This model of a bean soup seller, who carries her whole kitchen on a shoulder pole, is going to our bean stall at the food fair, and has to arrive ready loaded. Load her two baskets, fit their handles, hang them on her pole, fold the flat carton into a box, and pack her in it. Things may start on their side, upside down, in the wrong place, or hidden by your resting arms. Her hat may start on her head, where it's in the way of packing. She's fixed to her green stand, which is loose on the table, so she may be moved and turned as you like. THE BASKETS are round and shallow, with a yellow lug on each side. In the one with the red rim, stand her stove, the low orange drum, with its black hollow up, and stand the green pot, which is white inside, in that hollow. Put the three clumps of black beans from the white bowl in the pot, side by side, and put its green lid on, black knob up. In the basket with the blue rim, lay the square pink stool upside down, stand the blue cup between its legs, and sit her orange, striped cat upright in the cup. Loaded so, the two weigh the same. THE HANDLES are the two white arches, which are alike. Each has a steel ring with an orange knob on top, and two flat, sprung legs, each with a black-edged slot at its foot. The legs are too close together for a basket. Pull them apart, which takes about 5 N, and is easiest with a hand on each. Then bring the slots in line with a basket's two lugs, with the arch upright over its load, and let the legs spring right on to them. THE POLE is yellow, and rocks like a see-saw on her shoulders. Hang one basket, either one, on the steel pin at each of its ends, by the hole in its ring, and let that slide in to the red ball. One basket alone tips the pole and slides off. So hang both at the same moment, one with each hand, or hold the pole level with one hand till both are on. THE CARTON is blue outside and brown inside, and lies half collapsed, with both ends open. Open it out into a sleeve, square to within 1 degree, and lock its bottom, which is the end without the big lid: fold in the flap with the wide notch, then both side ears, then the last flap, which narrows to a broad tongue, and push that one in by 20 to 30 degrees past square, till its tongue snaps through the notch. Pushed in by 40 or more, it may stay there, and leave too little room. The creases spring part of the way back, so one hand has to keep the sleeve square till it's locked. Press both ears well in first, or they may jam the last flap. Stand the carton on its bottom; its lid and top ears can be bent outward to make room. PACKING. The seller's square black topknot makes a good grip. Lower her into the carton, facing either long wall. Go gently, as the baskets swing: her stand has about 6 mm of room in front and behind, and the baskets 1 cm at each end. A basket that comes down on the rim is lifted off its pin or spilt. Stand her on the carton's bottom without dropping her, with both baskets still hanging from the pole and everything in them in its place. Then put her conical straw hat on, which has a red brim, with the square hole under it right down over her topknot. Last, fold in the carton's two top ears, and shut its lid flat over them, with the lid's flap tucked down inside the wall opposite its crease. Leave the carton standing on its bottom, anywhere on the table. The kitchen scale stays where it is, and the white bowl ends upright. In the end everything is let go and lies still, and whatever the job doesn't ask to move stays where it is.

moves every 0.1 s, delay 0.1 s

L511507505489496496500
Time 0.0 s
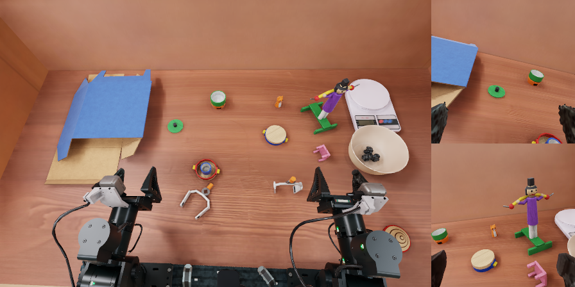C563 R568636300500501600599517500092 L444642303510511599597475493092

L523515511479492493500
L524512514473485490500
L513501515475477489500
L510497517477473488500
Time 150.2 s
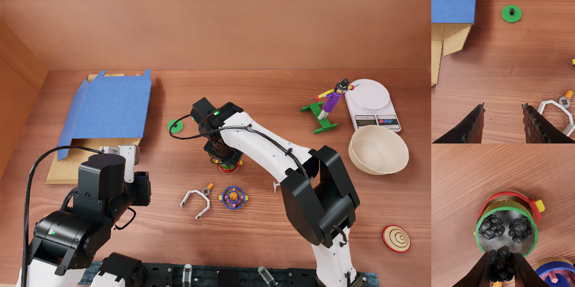C563 R502670323502599510585503447020 L447638298502577563600499498033

R504510500
R504508500
R504507500
R504507500
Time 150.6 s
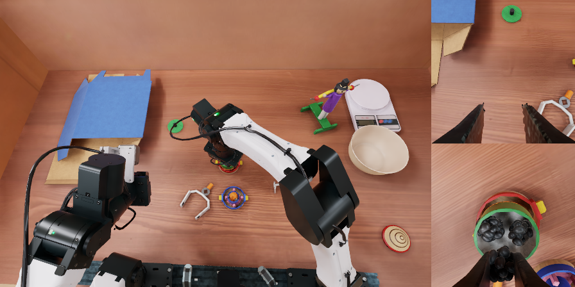C563 R502671323503599510585503447020 L447638298502577563600499498032

R504507500
R504507500
R504507500
R504507500
R504506500
R502503500
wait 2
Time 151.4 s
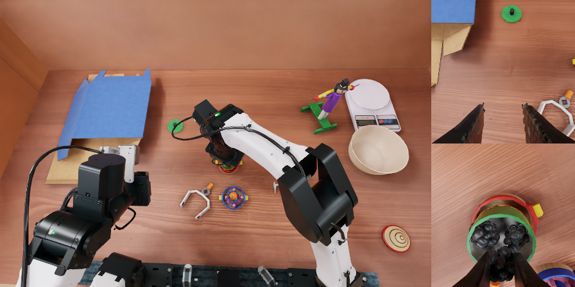C563 R503673323504600509585502447020 L447638298502577563600499498032

hold
R499500500500500500514 L502510524494499499500
R499500500500500500508 L503521548489498499500
R497493502501500501500 L504527563485498499500
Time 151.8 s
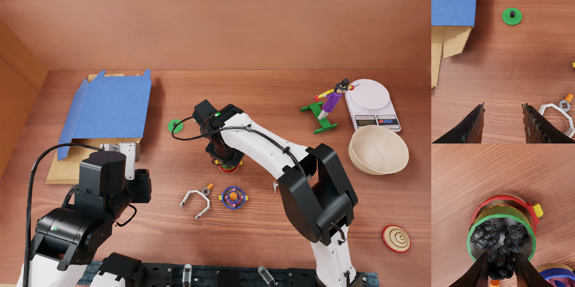C563 R503673323504600509585501447026 L447639302501578562600499499032

R495486505503500503500 L505527562484500498500
R495480505503500503500 L506519564487500497500
R495474505503500503500 L507517568488500497500
R494461506504500503500 L507520569487500497500
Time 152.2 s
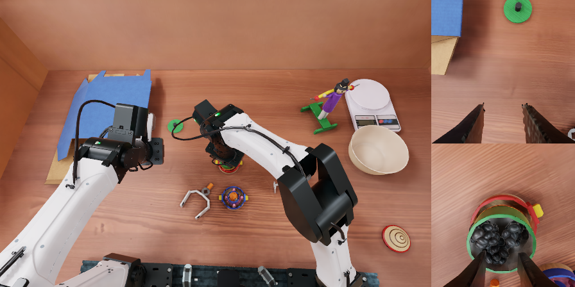C563 R503673323504600508585501447028 L449651323499590543600501502032

R494450507504500504500 L507523567485500497500
R517445496511495502500 L506523566485499497500
R541443486519489501500 L506523567486499497500
R561442475523484498500 L505525561490499497500
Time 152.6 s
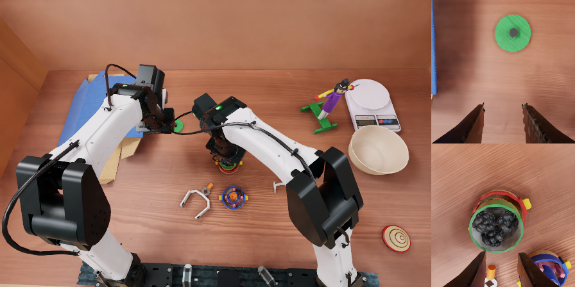C563 R506664321505599510586501450028 L452659345498597524600501503032

R567442475525482496500 L504528556493499497500
R568449475525480494500 L502528534496499498500
R569455474524479491500 L501527517
R569456473524478490500 L500519506
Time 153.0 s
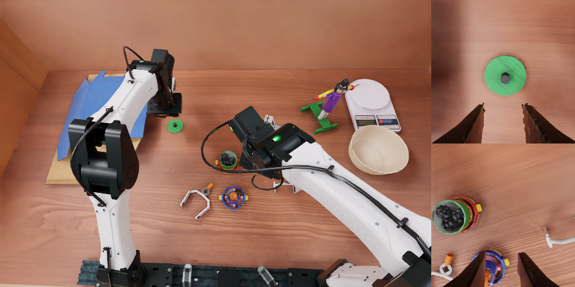C563 R528649310503594535593509466028 L454668361498599516600501503032

R567456473525477490500 L499514503
R565459473524478490500 L499514498498500498500
R563463471521478490500 L499514496497500498500
R540484479513482492500 L498514495496500498500
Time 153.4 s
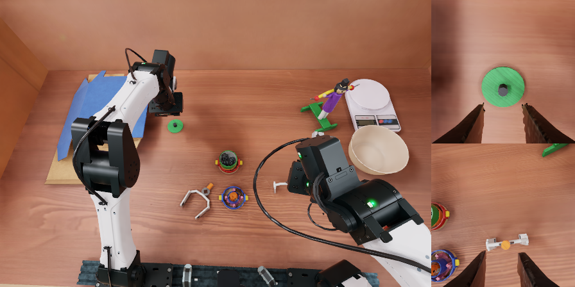C563 R552636300504581559598508483028 L455669363499598519600501503032

R514504487505484494500 L498512496496500499500
R496515493500487497500 L498512496496499499500
R494511496500491500500 L498512496497499499500
R494502497501495502500 L498511496497500499500
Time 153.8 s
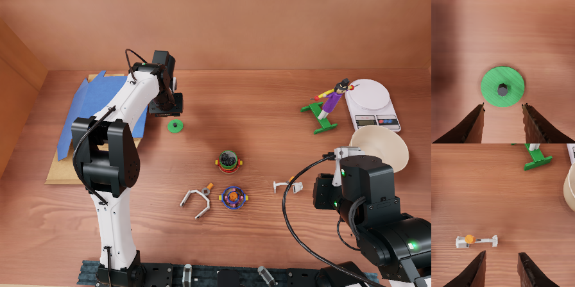C563 R560637296504577564600500494028 L455670363499598519600500503032

R494497498502496503500 L498511496497500499500
R494495498502497503500 L498511496497500499500
R494495498502497503500 L498511496497500499500
R494495498502497504500 L498511496497500499500
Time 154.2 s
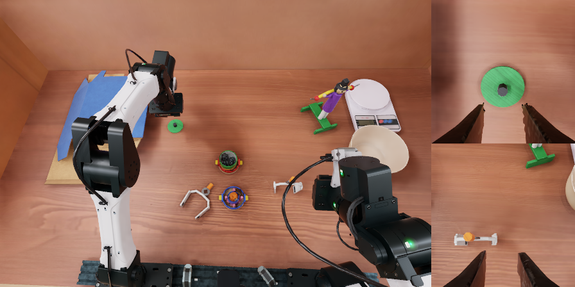C563 R560638296504577563600499496028 L455670363499598519600500503032

R494495498502498504500 L498511496497500499500
R495495498502498504500 L498511496497500499500
R495495498502498503500 L498511496497500499500
R495495498502498503500 L498510497497500499500
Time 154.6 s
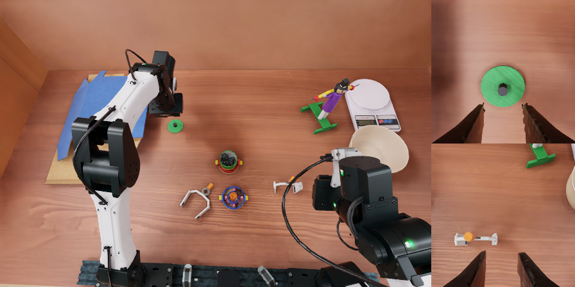C563 R560638296503577563600499496028 L455670363499598518600500503032

R494495498503498503500 L499508498
R494495498502498504500 L500505498
R494495498502497504500 L501502499
R494495498502497504500
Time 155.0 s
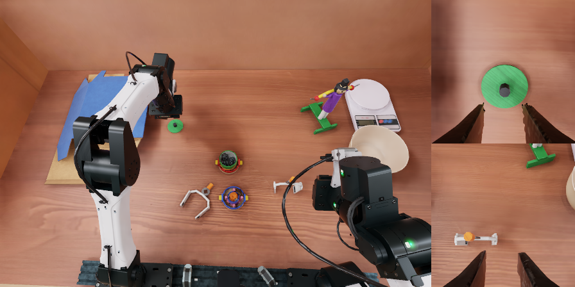C563 R560638296503577563600499496028 L454672362500599516600500504032

R494495498502498503500
R494495498502498503500
R494495498502498503500
R494495498502498504500
R494495498502498504500
R494495498502498504500
R493495498502497504500
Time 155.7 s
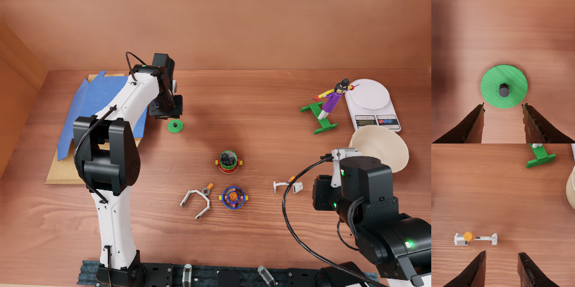C563 R560638296503577563600499496028 L454673362500599516600499503032

R494495498502498503500
R494495498503498503500
R494495498503498503500
R494495498502498504500
R494495499502498504500
R494495499502498504500
R493495499502497503500 L502514499
R494495499502498503500 L504528499
R494495499502498503500 L503531498
R494494499502498504500 L503527496
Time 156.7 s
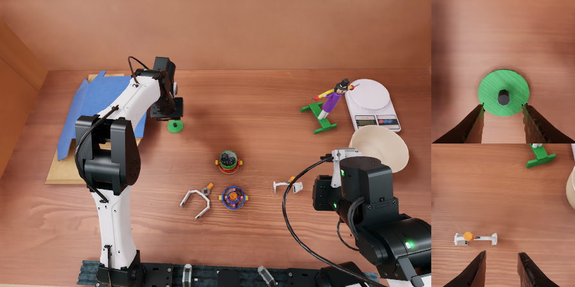C563 R560638295503577563600499496028 L454677362500599516600499503032

R493494498503497504500 L502517499
R493494498503497504500 L503511501
R494495499502498503500 L502508501
R494495499502498503500 L502507500
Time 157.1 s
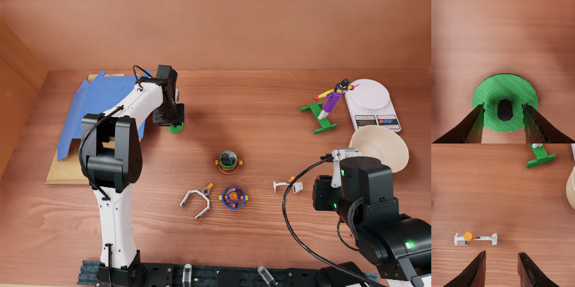C563 R560638295503577563600499496028 L454684362500599515600500503032

R494495499502498503500 L502505500
R493495499502497504500 L503503500
R493495499502497504500 L503502501
R493495498502497504500 L503501501
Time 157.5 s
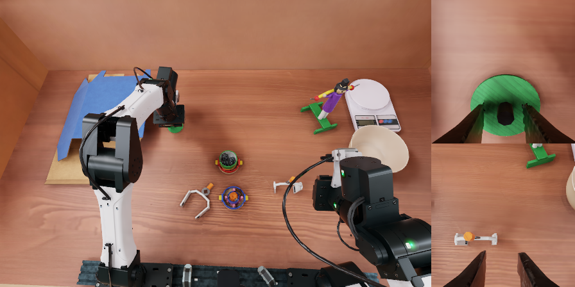C563 R560638295503577563600499496028 L454685361500599515600500503032

R494495499502498503500 L502501501
R494495499502498503500 L502501501
R494495499502498503500 L502501501
R494494498503498503500 L503501501
R494494499503498504500 L503501501
R494495499502498504500 L503501501
R494495499502498504500 L502501501
R494495498502498503500 L502501501
R494495498502498503500
R494495499502498503500
R494495499502498504500
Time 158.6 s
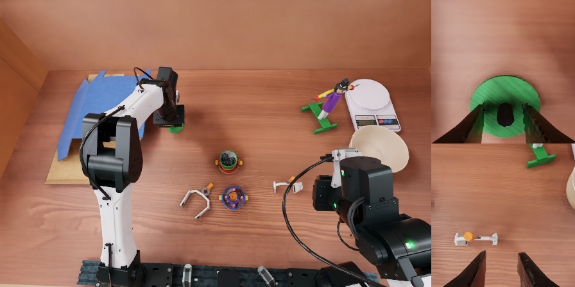C563 R560638295503577563600499496028 L454685362500599515600500503032

R494495499502498504500
R493495498502498503500
R494495498502498503500
R494495499502498503500
R495495499502498504500
R494495499502498504500
R493495498502498503500
R494495499502498503500
R494495499502498503500
R494495498502498504500
R494495498502498504500 L501499500500500500474
